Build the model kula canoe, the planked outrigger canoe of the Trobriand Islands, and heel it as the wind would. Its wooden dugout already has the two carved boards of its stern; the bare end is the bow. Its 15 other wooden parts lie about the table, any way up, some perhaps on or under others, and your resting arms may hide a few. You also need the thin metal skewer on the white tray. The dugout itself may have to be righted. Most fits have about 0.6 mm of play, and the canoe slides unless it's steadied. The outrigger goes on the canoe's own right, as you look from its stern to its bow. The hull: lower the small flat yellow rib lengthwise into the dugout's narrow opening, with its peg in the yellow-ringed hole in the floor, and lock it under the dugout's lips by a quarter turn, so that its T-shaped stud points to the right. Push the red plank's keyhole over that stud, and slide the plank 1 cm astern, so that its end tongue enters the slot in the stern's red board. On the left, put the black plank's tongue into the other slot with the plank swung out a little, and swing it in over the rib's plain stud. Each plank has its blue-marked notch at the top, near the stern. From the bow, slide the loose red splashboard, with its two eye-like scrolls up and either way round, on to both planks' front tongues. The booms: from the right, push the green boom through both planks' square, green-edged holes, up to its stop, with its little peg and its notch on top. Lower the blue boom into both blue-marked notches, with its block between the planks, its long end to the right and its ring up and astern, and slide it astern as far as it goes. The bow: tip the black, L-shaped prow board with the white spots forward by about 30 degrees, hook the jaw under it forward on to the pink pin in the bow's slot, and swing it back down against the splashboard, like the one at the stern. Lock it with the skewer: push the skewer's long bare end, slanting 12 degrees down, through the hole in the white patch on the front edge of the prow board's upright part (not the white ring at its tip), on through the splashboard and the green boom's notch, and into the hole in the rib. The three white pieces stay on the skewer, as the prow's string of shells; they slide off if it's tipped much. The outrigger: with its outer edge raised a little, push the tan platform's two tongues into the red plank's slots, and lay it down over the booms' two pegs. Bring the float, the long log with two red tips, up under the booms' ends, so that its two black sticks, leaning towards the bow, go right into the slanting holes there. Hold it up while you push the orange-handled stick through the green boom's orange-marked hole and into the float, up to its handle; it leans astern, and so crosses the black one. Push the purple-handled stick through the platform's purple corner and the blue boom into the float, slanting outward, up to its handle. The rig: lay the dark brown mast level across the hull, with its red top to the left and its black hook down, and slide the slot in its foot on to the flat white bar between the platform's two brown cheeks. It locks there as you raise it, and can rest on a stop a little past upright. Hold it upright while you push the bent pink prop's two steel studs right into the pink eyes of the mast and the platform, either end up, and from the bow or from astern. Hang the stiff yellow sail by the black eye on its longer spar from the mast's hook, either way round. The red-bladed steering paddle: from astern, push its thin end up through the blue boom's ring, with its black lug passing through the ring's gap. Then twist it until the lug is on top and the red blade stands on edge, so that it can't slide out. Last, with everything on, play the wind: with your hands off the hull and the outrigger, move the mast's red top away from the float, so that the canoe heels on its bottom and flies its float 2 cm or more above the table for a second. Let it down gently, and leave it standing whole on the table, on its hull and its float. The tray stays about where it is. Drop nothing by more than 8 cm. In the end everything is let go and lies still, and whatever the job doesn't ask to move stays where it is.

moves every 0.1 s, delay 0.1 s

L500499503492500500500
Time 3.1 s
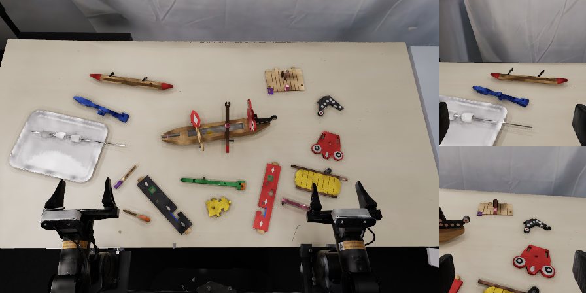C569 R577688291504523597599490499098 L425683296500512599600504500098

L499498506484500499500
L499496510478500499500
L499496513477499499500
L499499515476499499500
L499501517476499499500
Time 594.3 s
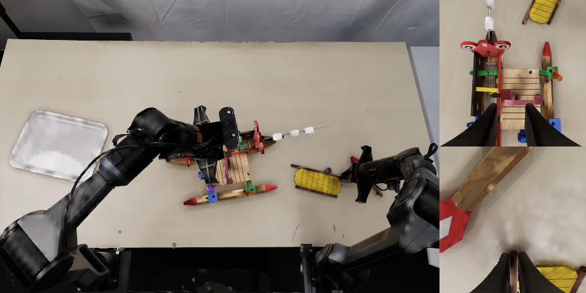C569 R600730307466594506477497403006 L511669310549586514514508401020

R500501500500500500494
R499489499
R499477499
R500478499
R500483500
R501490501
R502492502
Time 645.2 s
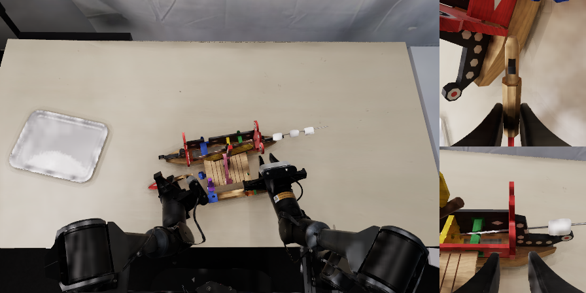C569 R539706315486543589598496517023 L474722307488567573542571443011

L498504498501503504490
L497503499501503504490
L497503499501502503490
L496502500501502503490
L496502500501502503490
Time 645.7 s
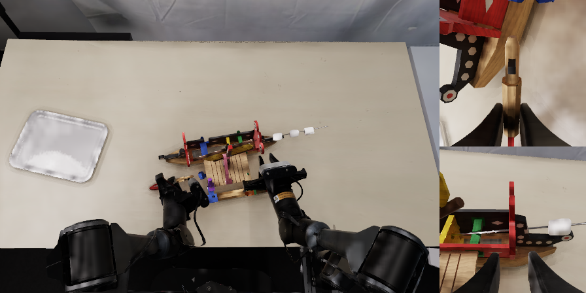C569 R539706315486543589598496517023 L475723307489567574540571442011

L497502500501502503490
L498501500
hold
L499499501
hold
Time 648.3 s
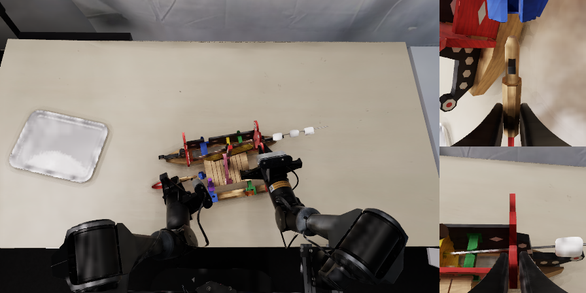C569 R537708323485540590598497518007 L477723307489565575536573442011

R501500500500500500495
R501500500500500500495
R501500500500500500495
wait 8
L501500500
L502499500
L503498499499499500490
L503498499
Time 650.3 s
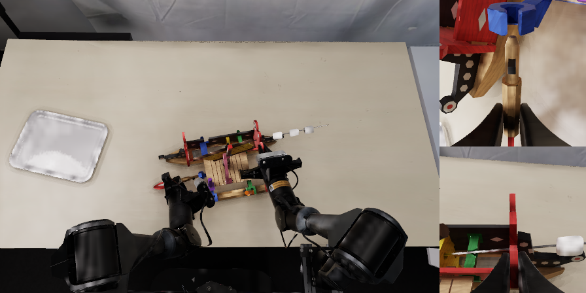C569 R537708323485540590598497518005 L478722307488566574537572441011

L504498500
L504497500
L504498500
L504498500
L504498500
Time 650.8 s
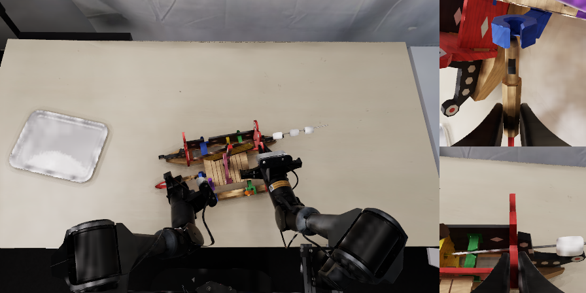C569 R537708323485540590598497518005 L480721307488566574538572442011

L504498500
L504498500
L504499500
L503499500
L502499500
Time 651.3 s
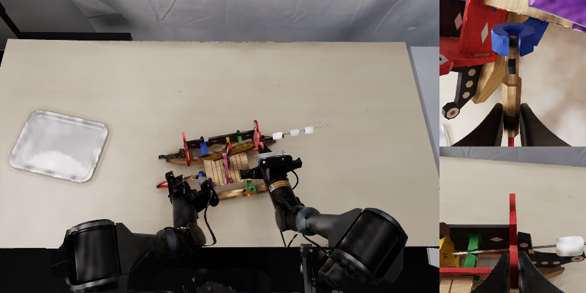C569 R537708323485540590598497518005 L481721307488567573538572441011

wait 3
L502499500
L503498500
L504497501
L504498501
L505498501
L505498501
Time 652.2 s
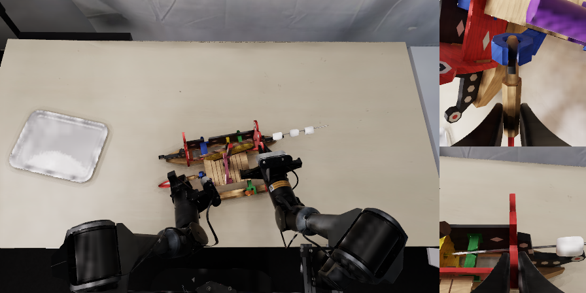C569 R537708323485540590598497518005 L483720308488566574537572441011

L505498500
L504498500
L504498501
L504498501
L505498501
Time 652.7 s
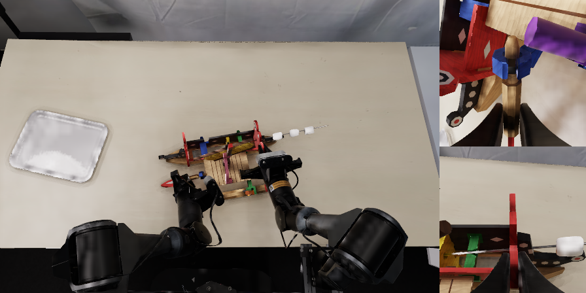C569 R537708323485540590598497518005 L484719308488566574537572441011

L505498501
L506498501
L505498501
L503499500
L502499500
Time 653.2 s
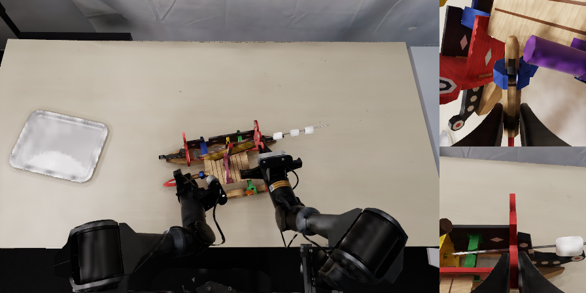C569 R537708323485540590598497518005 L486719308488566574537572442011

L502499500
L502499500
L502499500
L502499500
L502500500
L502500500
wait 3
L501500501496503498509
L501500501492506497500
L501500500489509495500
L501501499488510494500
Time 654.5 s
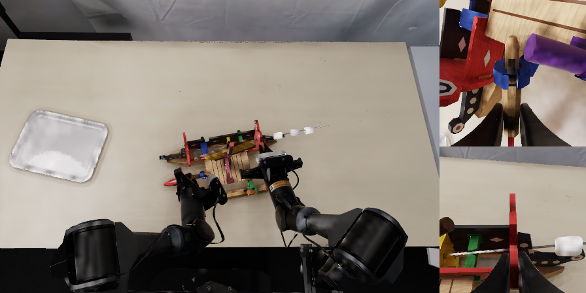C569 R537708323485540590598497517005 L487719308491569571536569437012

L501501498488510493500
L501501498488510493500
L501501498488510493500
L501501497488509493500
L502501497488509492500
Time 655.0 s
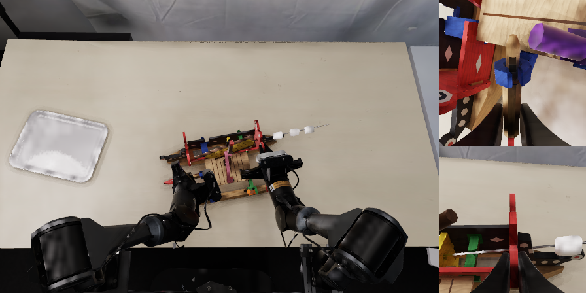C569 R537708323485540590598497517005 L487719308505580560532556423012

L502501497487509492500
L502501496487509492500
L502501496488508492500
L503500496489507491500
L503499497490507491500
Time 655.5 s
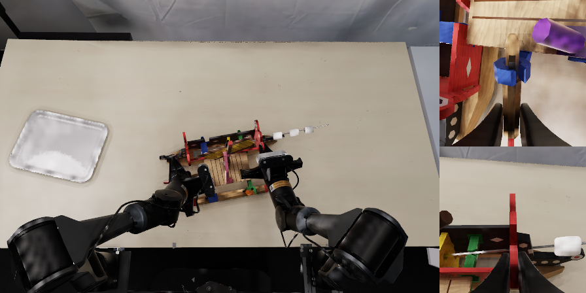C569 R537708323485540590598497517005 L487720308516588545526540412012

L504498498491506492500
L504498499493505492500
L504497499494505493500
L504497499494505493500
L503496500495505493500
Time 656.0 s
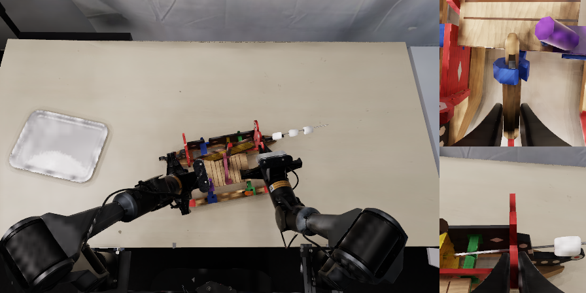C569 R537708323485540590598497518005 L487721307525592532523526406012

L503496501495504493500
L503496502495504492500
L503496502494504492500
L502497502493504492500
L502497502491504492500
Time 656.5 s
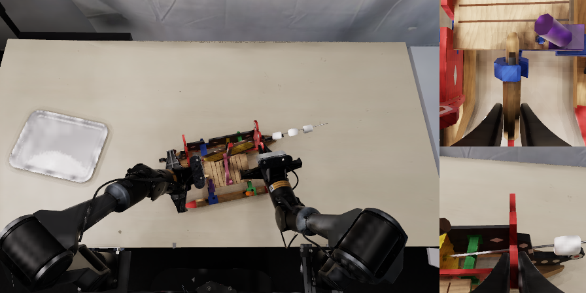C569 R537708323485540590598497518005 L488721305534592520518514403012

L502498503494503494500
L502498503498501496500
L501498504
L500498504
L500498504501498498500
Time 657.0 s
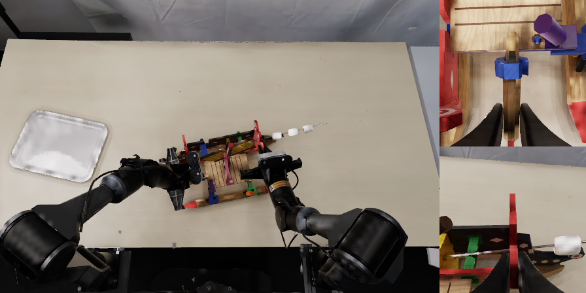C569 R537708323485540590598497518005 L488721305539592512514507401012

L500498504501498498500
L500499503
L500499503
L500499503
L500499503
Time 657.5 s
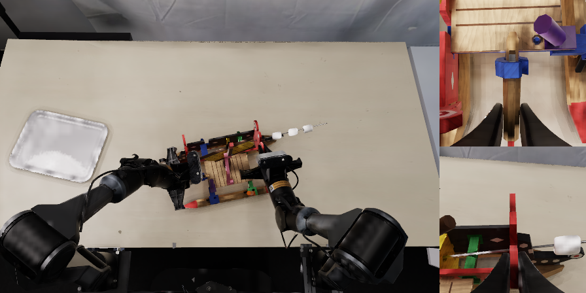C569 R537708323485540590598497518005 L489720305540591511514506401012

L499499502
L499500502
L500500502
L500499502
hold
hold
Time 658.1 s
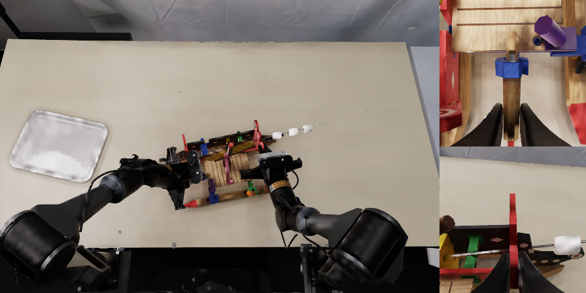C569 R537708323485540590598497518005 L489720306540591512515506401012

R500500500500500500514 L500499501500500500514
R500500500500500500511 L500499501500500500513
R500500500500500500507 L500500500500500501506
L499502497
L499502497
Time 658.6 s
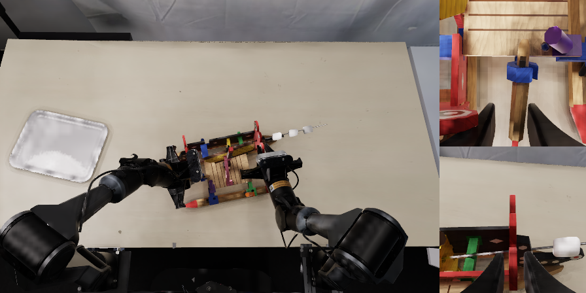C569 R537708323485540590598497518015 L489720307540590514516508402024

L499502498
R502495488 L490491495
R504491477 L482480493
R506488467 L479469491498501500506
R508488463 L480465490498501500506
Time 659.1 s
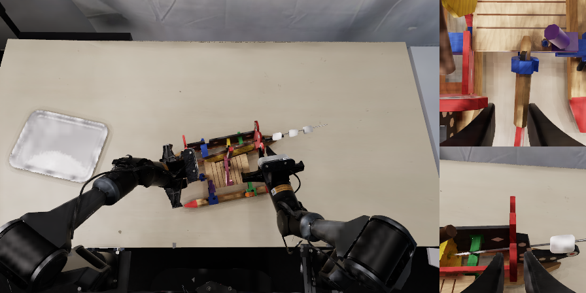C569 R538705319485539591598498517015 L486715307541590515516509402025

R507492473 L487475491
R505498485 L492473491497501498507
R501501494 L495468491497501496506
R499501497 L496465490497501495500
R499500498 L511469493497502491500
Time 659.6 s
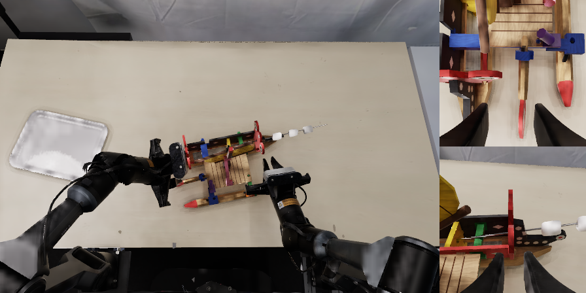C569 R540702311486540591599498516015 L482701305544589515516509402034

R499501498 L525474496497503486500
R499501498 L529479499497503486500
R499501498 L532479502498503484508
R499501498 L534480505498503483508
L531483505498503485500
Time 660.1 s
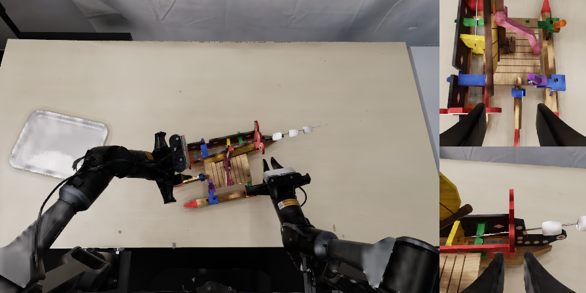C569 R540702311485540591598497517015 L491689305559580513515505401040

L531480508499502484500
L530479510500501485500
L528480511501501485500
L519487508500500490500
L516490507500500491500
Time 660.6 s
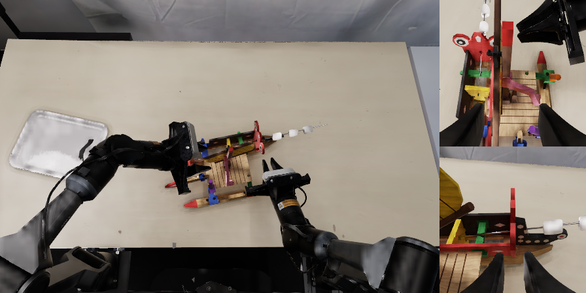C569 R539702311485540591598497518015 L502680309574566512514502401041

L514490507500500492500
L514490507500500492500
L512491506501500493500
L511493505500500495500
L510494505500500495500
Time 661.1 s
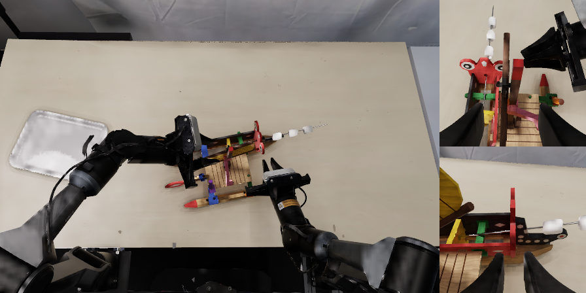C569 R539702311485540590598497518015 L506676312580558513515502401041

L509495504500500496500
L509495503500500496500
L509495503500500496500
L508497502499500496500
L506500501
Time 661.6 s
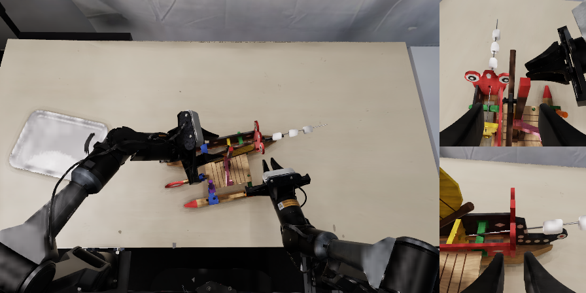C569 R539702311485540590598497518015 L508673313583554515516502401041

L504501500
L504502500
L503503499
L503503499
L503502499
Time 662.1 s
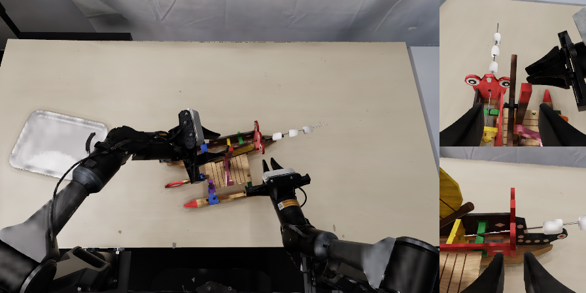C569 R539702311485540590598497518015 L509672314584552515516502401041

L502502499
hold
hold
hold
L505501496503500500500
L510501494505499499500
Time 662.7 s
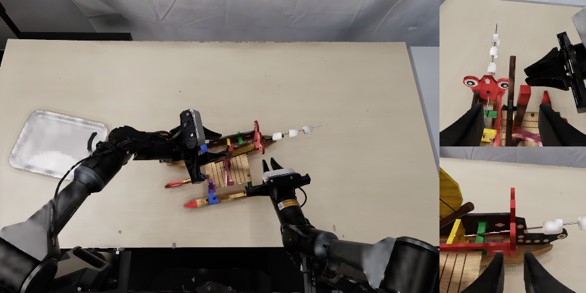C569 R539702311485540590598497518015 L510673314584552515516502401041

L511502492506498499500
L506499495505498499500
L505499498503499499500
L505499500
L506501500
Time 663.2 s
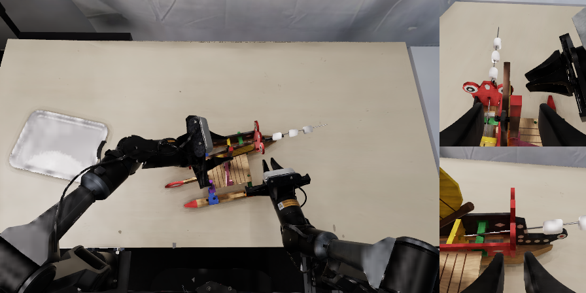C569 R539702311485540590598497518015 L514674312584550519518507402042

L507504501
L507504502
L506503502
L504500502
L502498502
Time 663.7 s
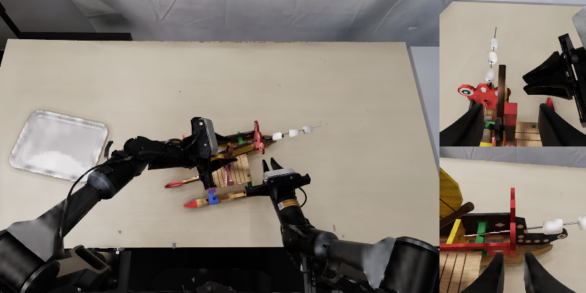C569 R539702311485540590598497518015 L516676312584551519518507402042

L501497501
L501497501
L501497501
L501497501
L501497501501500499460
L501498500500500499460
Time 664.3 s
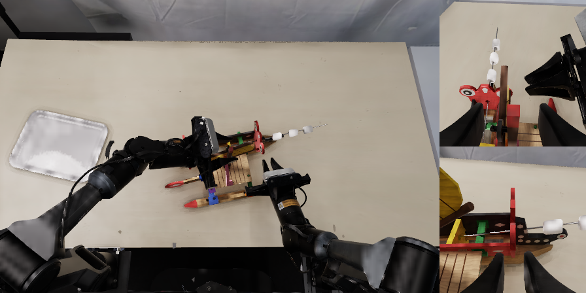C569 R539702311485540590598497518015 L516675313584550519518507402034

L500499500500500500474
L500500500500500500492
L500500500500500500493
L500500500500500500493
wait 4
L499500504499500500493
L497499508497500500493
L497499510495500499493
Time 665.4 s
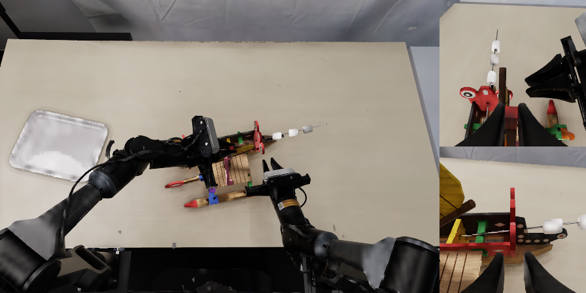C569 R539702311485540590598497518015 L517675313585550519518507402008

L496498511494501499493
L496498511494501499493
L496498511494501499493
L496498511494500500493
L496498511494500500493
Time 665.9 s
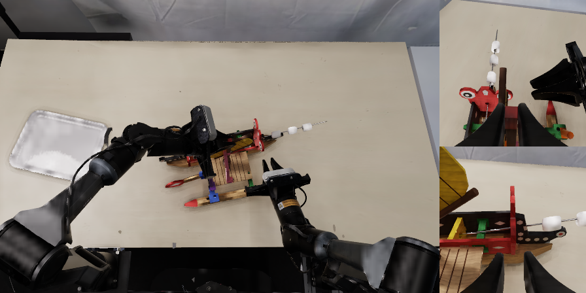C569 R539702311485540590598497518015 L516674318585550515518499402008

L496498511494500499493
L495497512494500499493
L495497513494500499493
L495497513495500499493
L495497512495500499493
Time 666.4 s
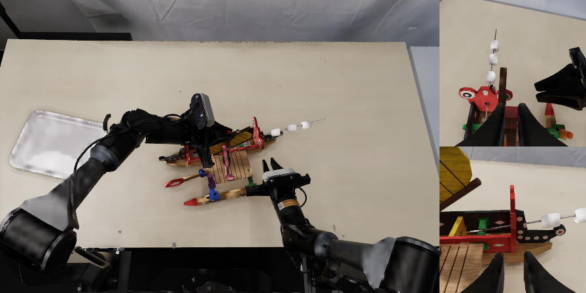C569 R539702311485540590598497518015 L515674322586550511518490402008

L495498511495500499493
L495498509496500499493
L496498509496500499493
L496498509496500500493
L496499509496500500493
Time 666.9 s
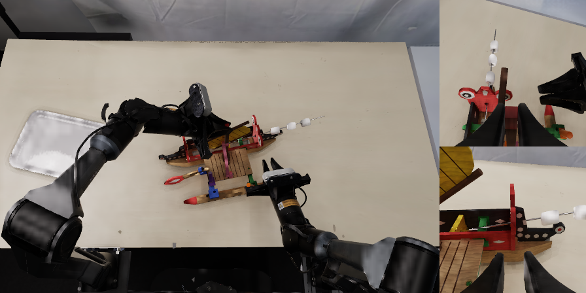C569 R539702311485540590598497518015 L514673326587549507517484403008

L496499506
L496499504
L497500503
L497500502
L497500502
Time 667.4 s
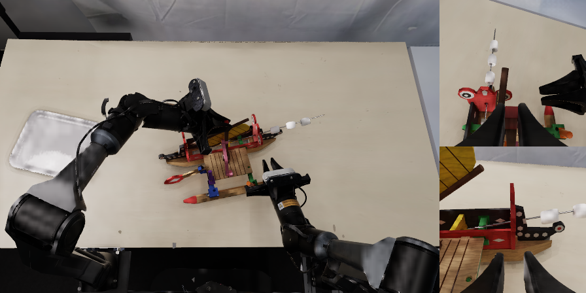C569 R539702311485540590598497518015 L514673327587549505517481403008

L497499502
L497500502
L497500502
hold
hold
hold
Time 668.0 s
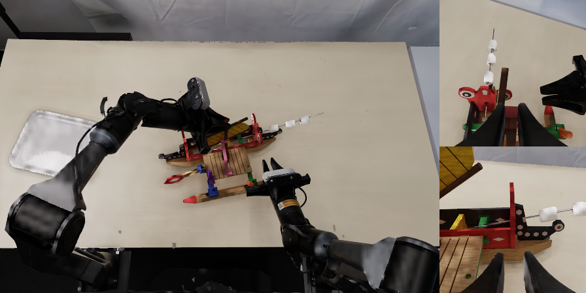C569 R539702311485540590598497518015 L514673328587549506517480403008

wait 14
L501500496502500500493
L503501492504500500493
L503501488506500501493
L504501486506500501493
L504502486506500501493
L504502486506499500493
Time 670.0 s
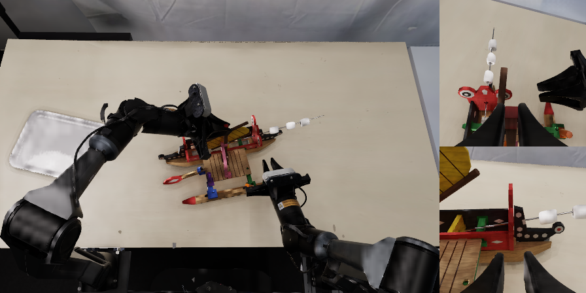C569 R539702311485540590598497518015 L514673325586550507516486402008

L504502486506499500493
L504502487506499500493
L505502487506499500493
L505502487506499500493
L505502487506499500493
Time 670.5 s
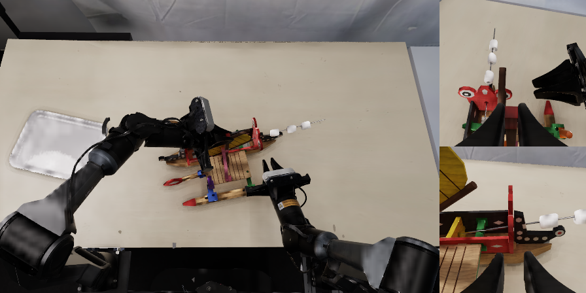C569 R539702311485540590598497518015 L515674320586550512517494402008

L504502488506500501493
L504501491504500500493
L503501493503500500493
L503501493503499500493
L503501493503499500493
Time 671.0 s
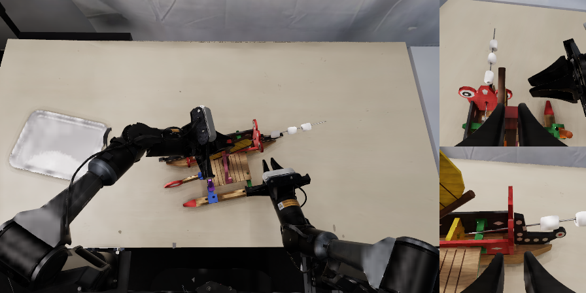C569 R539702311485540590598497518015 L516675316585551515517500401008

L503501493503499500493
L503501493503500500493
L503502492503500500493
L503501494
L502501496
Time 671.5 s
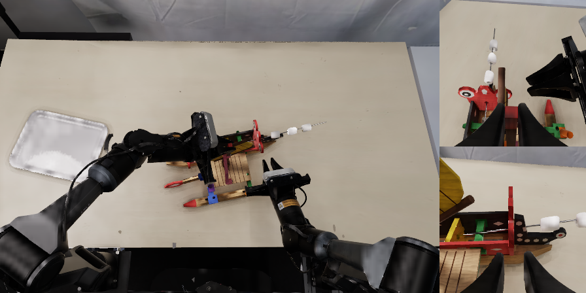C569 R539702311485540590598497518015 L516675314584551517517504402008

L502500497
L502500497
L502500497
L502500497
L502500497
L502500497
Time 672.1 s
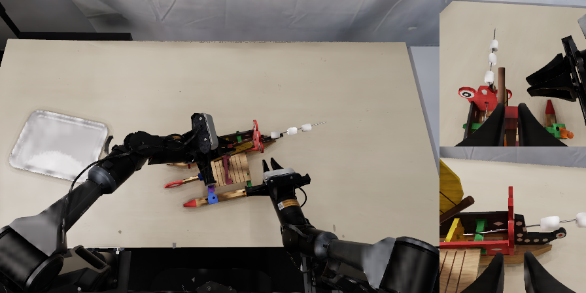C569 R539702311485540590598497518015 L516675314584551518517505402008

L501500498
hold
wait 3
L501500499500500500514
L500500499500500500513
L500500499500500500509
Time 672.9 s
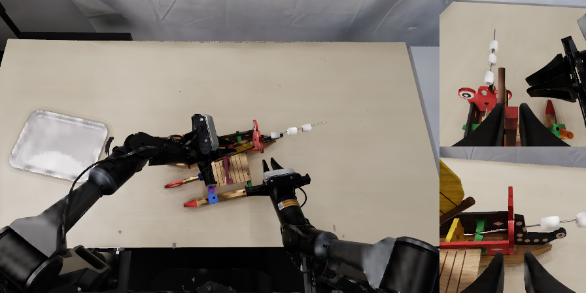C569 R539702311485540590598497518015 L517675314584550518518506402015

hold
hold
hold
L491495499
L483491497
L481491495
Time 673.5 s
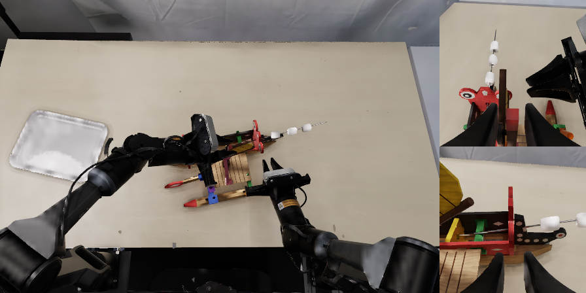C569 R539702311485540590598497518015 L516674314585550519518507402019

L484482495
L488473494
L493477496
L496486498
L498496499
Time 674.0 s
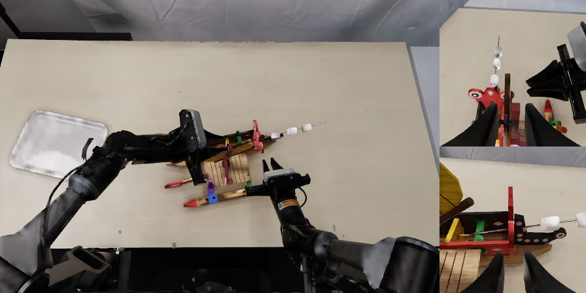C569 R539702311485540590598497518015 L511666312585550519518507402019

hold
hold
hold
hold
hold
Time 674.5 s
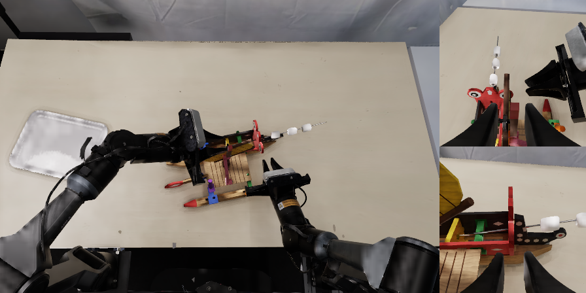C569 R539702311485540590598497518015 L510665312585550519518506402019

hold
hold
hold
hold
hold
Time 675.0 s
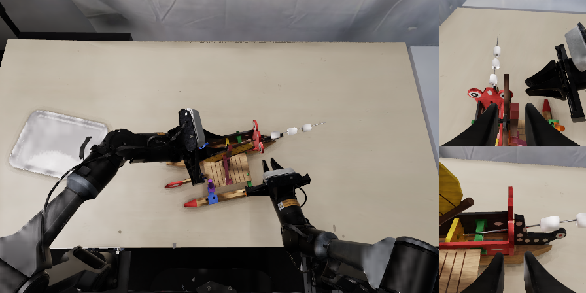C569 R539702311485540590598497518015 L510665312585550518518506402019

hold
hold
hold
hold
hold
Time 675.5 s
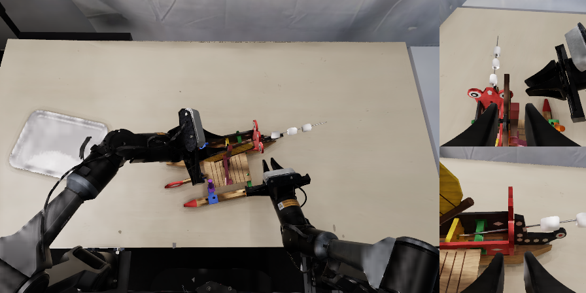C569 R540702311485540590598497518015 L510665312585550518518506402019

hold
hold
hold
hold
hold
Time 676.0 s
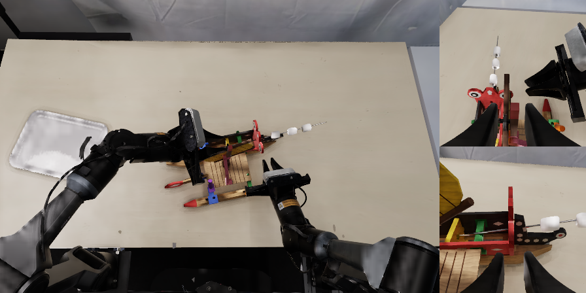C569 R540702311485540590598497518015 L510665312585550518518506402019

done
